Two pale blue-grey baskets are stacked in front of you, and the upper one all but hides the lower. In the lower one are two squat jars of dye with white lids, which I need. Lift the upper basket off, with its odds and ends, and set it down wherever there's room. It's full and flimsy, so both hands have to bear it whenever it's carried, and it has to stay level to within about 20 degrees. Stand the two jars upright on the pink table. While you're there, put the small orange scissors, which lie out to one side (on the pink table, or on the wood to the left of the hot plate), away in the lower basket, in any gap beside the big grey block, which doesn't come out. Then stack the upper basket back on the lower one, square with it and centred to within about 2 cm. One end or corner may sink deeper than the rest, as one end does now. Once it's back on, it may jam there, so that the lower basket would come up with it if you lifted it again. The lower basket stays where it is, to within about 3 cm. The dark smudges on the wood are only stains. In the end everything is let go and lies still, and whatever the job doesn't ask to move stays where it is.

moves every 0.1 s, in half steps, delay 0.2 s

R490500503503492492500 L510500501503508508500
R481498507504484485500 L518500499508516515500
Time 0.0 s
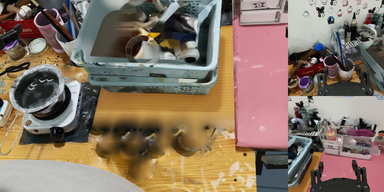C555 R552623361488531595599502511071e522646241 L394619385540527588591500459071e383646265

R465502511506474473500 L530504500514528526500
R456500515509466464500 L540508500517536534500
R449504513508460460500 L545510502518540540500
R450502515510458458500 L547508501520542540500
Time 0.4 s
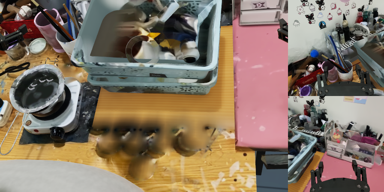C555 R545622363477528593595483528071e528644240 L400618385551525582580520444071e376644266

R450502517512458458500 L549504501520542540500
R450500517512458458500 L547506503520542542500
R450500517510458458500e578462519 L547504503520544542500
R450498517512458458500e582456524 L547504501520544542500e433442552
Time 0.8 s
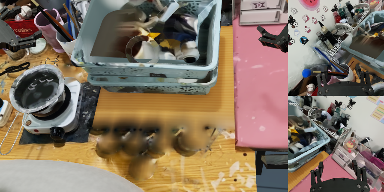C555 R534622366458530586572454551071e541639241 L410619385566531568550549429071e364637271

R450498517512458458500 L545502504522542539500e435434554
R450500517510458458500 L543504502520542542500
R454498519510458458500 L543504504518544542500
R458498518510458458500e569434555 L539500506520544540500
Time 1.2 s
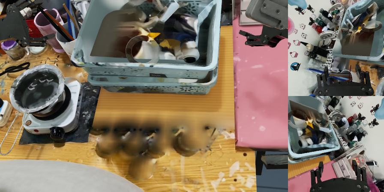C555 R524622369444538573537432564071e554631248 L420621384575543551509569428071e354627283

R462500518510458458500e567424557 L535500507518544540500e481430576
R468506515508456456500 L533502507516544540500e487426577
R472506516504456457500 L522504511516544542500
R475502520504456459500e518440584 L524502513514544542500
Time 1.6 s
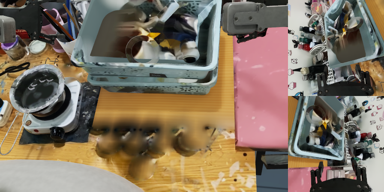C555 R515623372437552557494423564071e564620260 L428622385574559533466574441071e352615298

R479504519504456459490e512436583 L524500513512544541491e511408577
R488510516502456457490 L518502514510546541491
R490510518498456460488 L501506518509544545488
R494512517496456460493e513384573 L501506518507542546492
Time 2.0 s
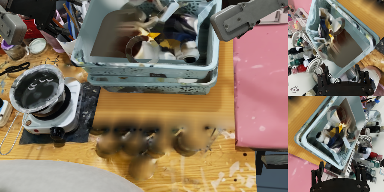C555 R511626374440571537452431554063e567607276 L433624386561577515430562465063e355598313

R508516515496458456490 L497504519507542546490
R512516514496458456493 L495506519505544546493
R506514513494458458490 L495504521504542544490
R508514515494460458493 L495504521504540544493
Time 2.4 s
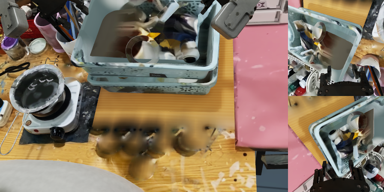C555 R510631376454587517420451535051e565588291 L433626388538593502408538494051e364575325

R508508513498472470494 L494504515505528534494
R505504509499482480500 L496502511503518524500
R505504503499492490500 L497502507501508510500
L499498504
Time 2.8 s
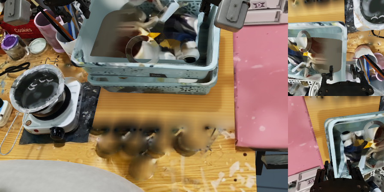C555 R511633378471596506406471517044e559575300 L433627391515599498402515516043e377562330

hold
hold
hold
hold
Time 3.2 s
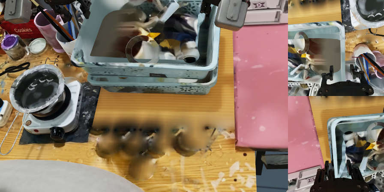C555 R511633378473596505405472516043e558574302 L433627391513599498402514517043e379561331

R494518503500500500495 L502520502500500500495
R491538505500500500495 L506542501500500500495
R486556504498500500490 L510560499498498498491
R484562504498500500493e487508510 L514564498498500498493e511516506
R484556504498498500491e487498510 L514558496498500498491e515506506
R495546505499498496495 L506550499498500502495
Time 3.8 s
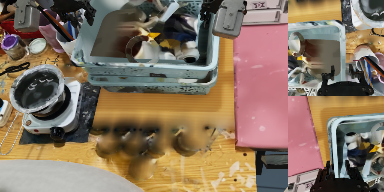C555 R508643379472596505406471516034e556576303 L435637392515599498402515516034e380565332

R496524503500500498469 L504528499500500502469
R498512498498502500471 L504512497500500500471
R500502500500500502482 L506500497500500500482
hold
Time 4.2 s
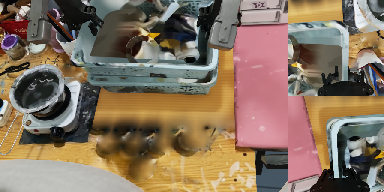C555 R508648380474596504405473516003e555577304 L435643392514599498402514516003e381566332

hold
hold
hold
hold
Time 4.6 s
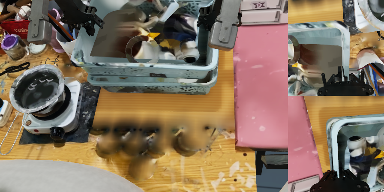C555 R508648380473596505405472515003e555577304 L435643392513599498402513516004e381566332

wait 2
R500492500 L500490500
R500482500 L500482500
R500456498500502498498 L500460500499500496498
R498432500501502496498e498436500 L498444502e501454492
R495440468e521432479 L496452470501502496498e473446478
R497454436501500496498 L493466438
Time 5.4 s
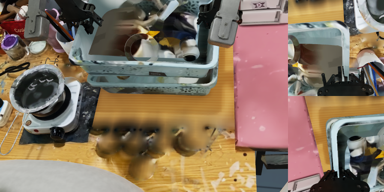C555 R508643378474597503405474517003e557573302 L435638390515599496402515516004e379562331

R494474390 L492488392499502496497
R491484366502500498498 L491496368501500496498
R491490352 L491502354499502494498
R492488350502500498498e557480403 L491500354499502494498
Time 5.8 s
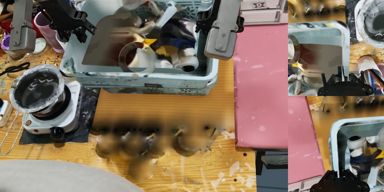C555 R507638359477597504404476517003e566565291 L434635371516599497403517516004e367555324

R493490352499500496498e547484404 L493502355
R493490355 L491502358501502496497
R493514386 L494522388
R494536414502500500498 L494542418
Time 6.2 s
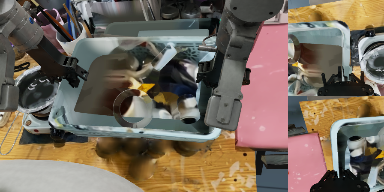C555 R505637329479598503404479518003e576564274 L433636341519598496403520517004e353556313

R495572454 L496576458
R497596482 L498600484
R499594492 L499596492
R499580492 L499582494
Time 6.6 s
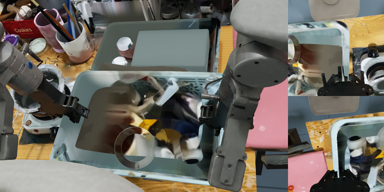C555 R505650319480598505404479517003e579568266 L433650331520598498404520518004e349560311

R499556496 L500556498
R499536496 L498538498
R500516500 L498518502
R498504502 L500506502
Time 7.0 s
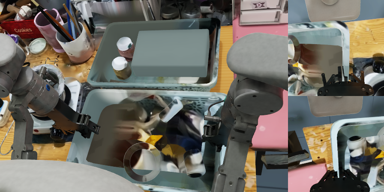C555 R505663318479598504404479517003e579572268 L433662330520598497404520518004e350565314

hold
hold
hold
hold
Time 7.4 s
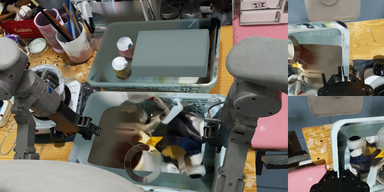C555 R504663318479598504404479517003e579572269 L432663330520598496404520517004e351566314

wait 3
R500500500500500498526 L500498502500500498526
R500500500500500498526 L500498502500500498526
R502500500498500500520 L498500500500500500520
R502500500498500500505 L496502499
L496502499
L496502499
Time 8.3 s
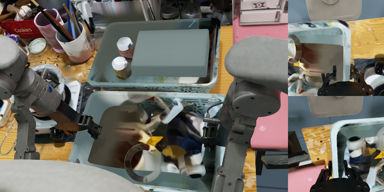C555 R504663318479598504404479517027e578572269 L433663331521598497404521518028e350566314

hold
R506476499 L494472501500500500507
R510454499 L488442502500500500507
R511426508502504502500 L489428506502500500510
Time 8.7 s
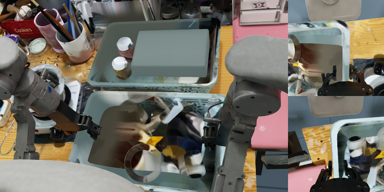C555 R505662317480598502404480518028e579571268 L432661331520598496404521517030e349565313

R510410513502508502500 L491432507502500500507
R488434540499524504500 L497460505
R465464564495538507500 L501486504
R449488578491548507505
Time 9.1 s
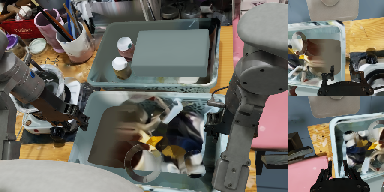C555 R505648320478597503406478527028e578568268 L430649332520598497404520517040e347562309

R442496585491552507505
R438500586489552510505
R438500586489554510500
R438502588489556510500
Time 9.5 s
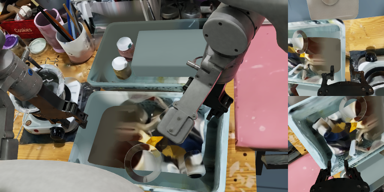C555 R494646336473596505425476561032e572566282 L430649332520598497404520517040e347561309

R438502586489554510500
R438502586489554510505
R436500586489554510505
R436500586488556512506
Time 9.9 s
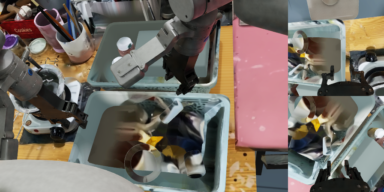C555 R482646354470595509458478588035e562567296 L430649331520598497404521517040e347561309

R434500586488556512500
R436502586489554510505
R433502584489554510500
R433502584490556512500
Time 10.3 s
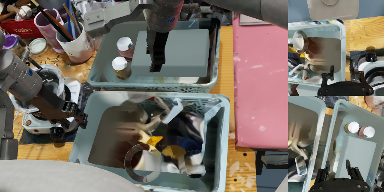C555 R469646372468594514498484599041e549572308 L430649331520598497404521517040e347561309

R433502584488556512500
R435502582488554512500
R437504580490554512500
R450522560491540509506
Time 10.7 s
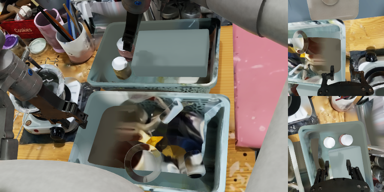C555 R457646389468593520538493592043e532579316 L430649331520598497404521517040e347561309

R461542540493528507506 Le502490500
R483552521494516503505 Le502488500
R492552503
R500530500
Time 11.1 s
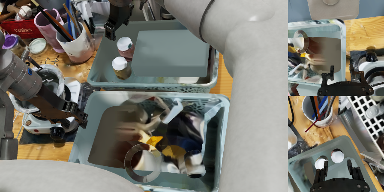C555 R449652398469592523558499582049e519586319 L430649332520598497404521517040e347561308

R502512500
hold
hold
hold
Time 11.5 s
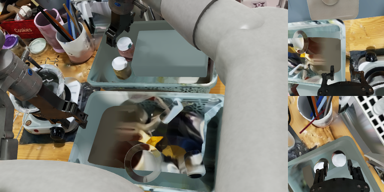C555 R449656398468592522558500581049e516588319 L430649331520598497404521517040e347560309

R499516506
R496530513
R497540507
R498542502
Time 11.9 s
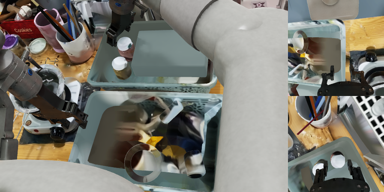C555 R449659400468592523558500581049e515589319 L430649331520598497404521517040e347560309

R502540498
R499536496
R500522498500500500478
R500508498500500500478
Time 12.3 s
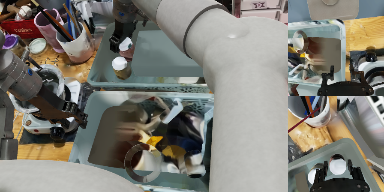C555 R449666400468592523558500581049e512591318 L430649331520598497404521517040e347560309

R500500500500500500485
R500500500500500500489
R500500500500500500488
R500500500500500500488
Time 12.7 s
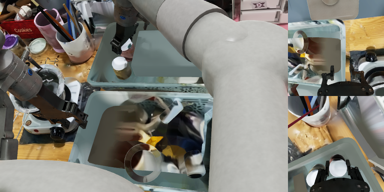C555 R449667400468592523558500581040e512591318 L430649331520598497404521517040e347560309

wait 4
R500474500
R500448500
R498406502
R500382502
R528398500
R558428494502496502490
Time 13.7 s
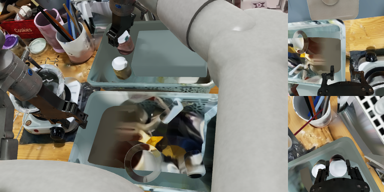C555 R449652399469592522558500581039e517586318 L430649331520598497404521517040e347560309

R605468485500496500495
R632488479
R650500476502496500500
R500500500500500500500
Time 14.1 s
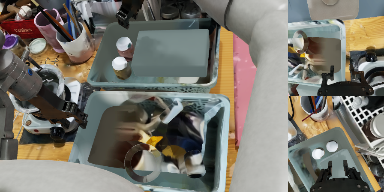C555 R467643397468592522556500583028e529581317 L430649331520598497404521517040e347560309

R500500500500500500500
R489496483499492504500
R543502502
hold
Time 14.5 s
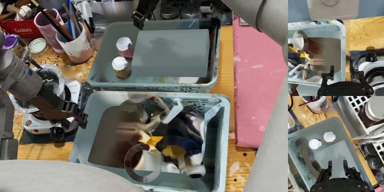C555 R475643396467592522556500583028e537580315 L430649331520598497404521517040e347560309

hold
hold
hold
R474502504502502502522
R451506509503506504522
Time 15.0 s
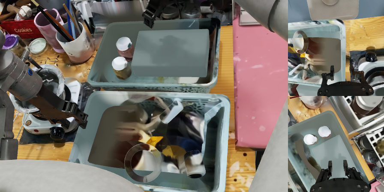C555 R475643395467592521555500583028e538581314 L430649331520598497404521517040e347560309

R407512514503512506514
R380516520505518507500
R384534511503514508500
R414550506501510508500
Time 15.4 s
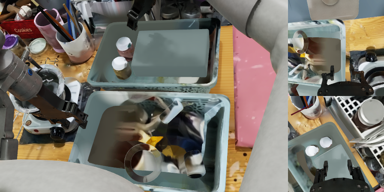C555 R459644400467590529562498578049e530586316 L430649331520598497404521517040e347560309

R460558504499506504500e466524501
R486556498e488510500
R508534503
R502512498
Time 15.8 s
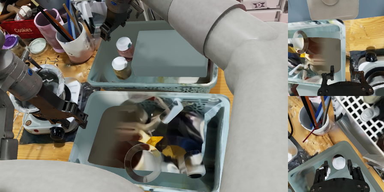C555 R448654401465589530566500575049e520593317 L430649331520598497404521517040e347560309

hold
hold
hold
hold
